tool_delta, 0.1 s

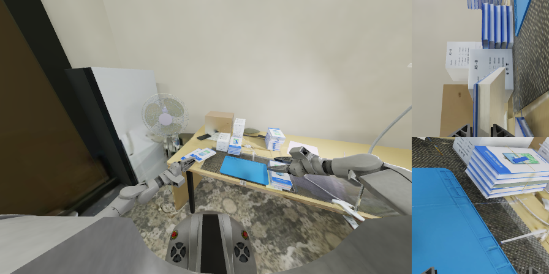R 392 448 524, -34 58 74, 73 -34 59, 69. L -83 497 622, 67 -2 75, 1 100 2, 14. Base. Camera 565, 0 46 89, 100 0 0

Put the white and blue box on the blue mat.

R500500500500500500501 L523497509502498500497 B500500500
